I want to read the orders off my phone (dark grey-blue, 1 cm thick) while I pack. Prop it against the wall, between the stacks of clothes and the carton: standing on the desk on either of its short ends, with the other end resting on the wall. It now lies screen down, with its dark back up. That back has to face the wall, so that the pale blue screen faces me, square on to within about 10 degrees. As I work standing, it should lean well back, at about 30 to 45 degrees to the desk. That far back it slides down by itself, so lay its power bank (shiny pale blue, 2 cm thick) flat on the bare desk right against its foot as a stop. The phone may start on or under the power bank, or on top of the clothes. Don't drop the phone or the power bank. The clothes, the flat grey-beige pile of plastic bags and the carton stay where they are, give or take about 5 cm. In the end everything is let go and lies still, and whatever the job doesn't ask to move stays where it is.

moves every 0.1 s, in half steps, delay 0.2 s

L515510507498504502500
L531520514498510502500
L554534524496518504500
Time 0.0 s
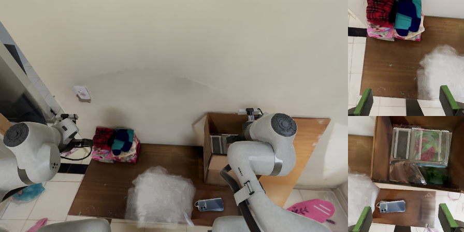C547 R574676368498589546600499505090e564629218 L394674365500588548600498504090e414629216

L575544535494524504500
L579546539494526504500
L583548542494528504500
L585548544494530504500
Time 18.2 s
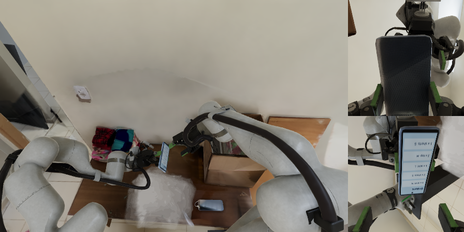C547 R497699369423559478560580503090e572602281 L486714373585449488450414503063e362658337

R492492507500498506500 L483440539509482481490
R490492507500498506500 L483442539509482481490
R492494505 L486452533507486485490
R496498504 L490470523505490490490
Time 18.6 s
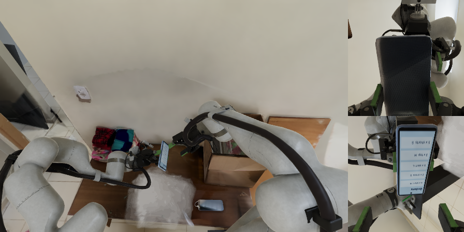C547 R496698369422558478559581504090e571602281 L485710376584446491446416500063e361658337

L495486512502494494490
L500496504
hold
L504502498
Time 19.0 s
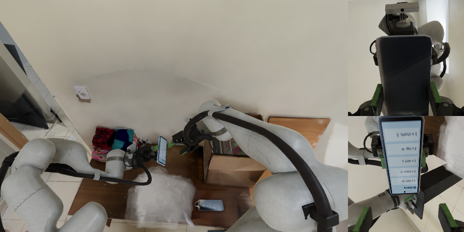C547 R496698370421557477558581504090e571602282 L484706378582442494442419496063e360659336

L504502500
hold
hold
hold
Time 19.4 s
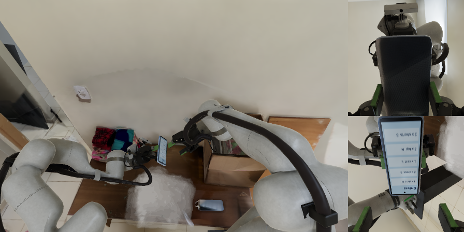C547 R496698370421557477558581504090e571602283 L484706379581442494441419496063e360659336

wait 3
R475514494
R455530487498498498500
R451536485
R451548489
R456550495
R462548499
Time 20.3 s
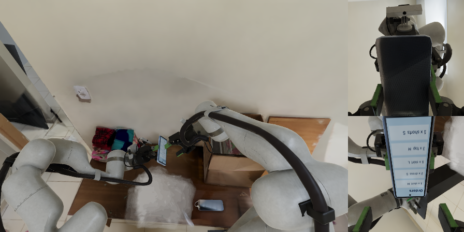C547 R489700368421556475557582503090e569602284 L484706378581442494442419496063e360659336

R468542500
R474536500
R480530503
R482526503
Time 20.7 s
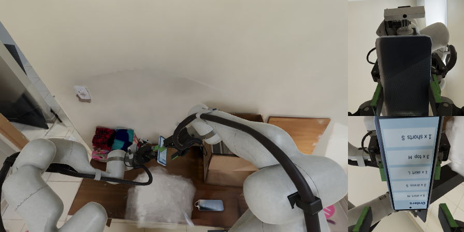C547 R484705367421556474557582503090e566603288 L484706378581442494442419496063e360659336

R484526505
R482526507
R482526507
R484524507
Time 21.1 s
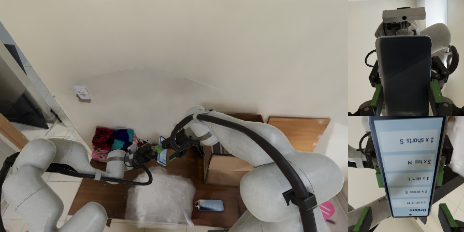C547 R482706367421556475557582503090e564603289 L484706379581442494442419496063e360659336

R488520507
R493516509
R495514510
R497512510
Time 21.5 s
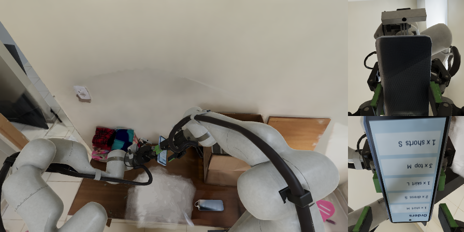C547 R480708367421556474557582503090e563603290 L484706379581442494442419496063e360659336

R496510506
R498508504
R500504502
hold
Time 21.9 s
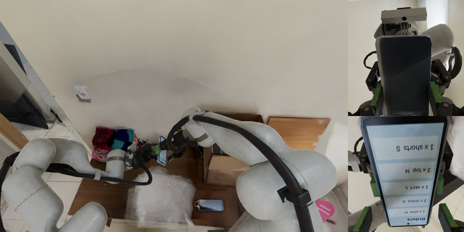C547 R479709368422557476558581504090e563603290 L484706379582443493442418496063e360659336

hold
hold
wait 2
R502498500500500500460
R502498500500500500460
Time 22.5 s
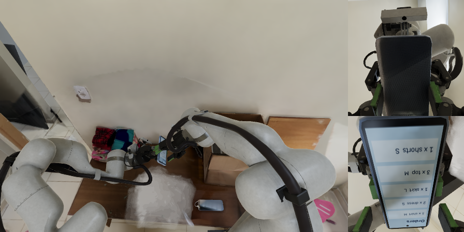C547 R479710368422558476559581504090e562603291 L484706379582443494442418496063e360659336

R500498500498498500460
R500498498498498500460
R498496496498498500460
R498496496498498500460
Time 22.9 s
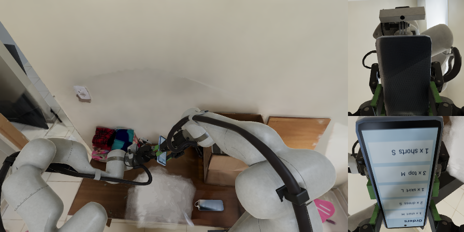C547 R480710368422558476559581504064e562603291 L484706379581442494442419497063e360659336

R498496496498498500460
R498496496
R498496496
R498496496
R498496496
R498496496 L500500498502500500527
R498496498 L500500498502500500528
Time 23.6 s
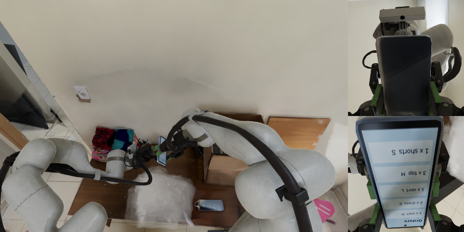C547 R480710368422558476559581503064e562603291 L484706379581442494442419497063e360659336

R498496498 L500500498502500500528
L500500498502500500520
R506504504 L500500500502500500507
R508506503
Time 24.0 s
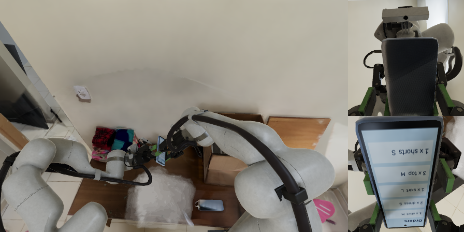C547 R479709367422557474558582504064e562603291 L484706378581442494442419497091e360659336

R508506503
R508506503
R508506503
R506504502
R506504502
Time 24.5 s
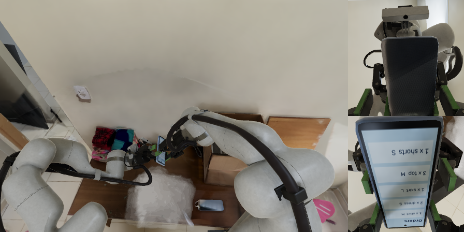C547 R479709368422557475558581503064e562603291 L484706378581442494442419497090e360659336

R504502500
R510496501 L490508501
R516488503 L480514501
R533472510502502498490 L466530500502502502500
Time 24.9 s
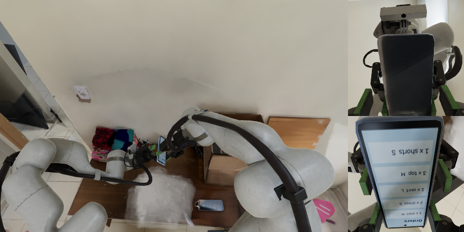C547 R480709368422558475559581503064e562603291 L484706378581442494442419496090e360659336

R545456517502502496490 L452544497504502504500
R556436528503504492490 L457554489509506509500
R559420536505504488490 L471556482513510511500
R546422527505504490490 L482546479513510511500
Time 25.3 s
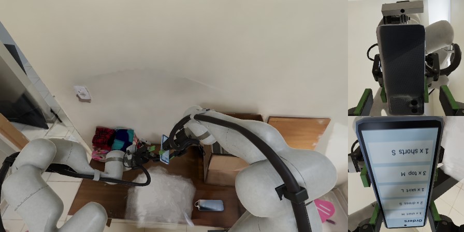C547 R486709372425562477563577503064e563603290 L481711378583445492445417495090e360659336

R544422529505504486490 L504546472517512515500
R544424529505504482490 L524554464522516521500
R542430529505504480490 L533558462522516525500
R543428535505504480490 L539562459524518526500
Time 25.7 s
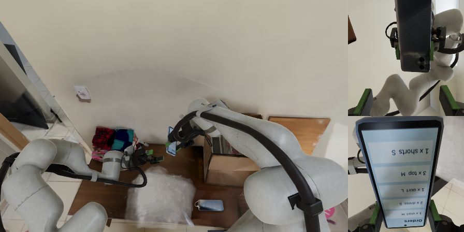C547 R495700379431570482571570503064e567602286 L480717375586451485450414491090e361659337

R545426537504504478490 L541566457526520530500
R540432533504504478490 L535564459526518528500
R541430535504504476490 L535566457526518528500
R543430535504504476490 L533568456526518528500
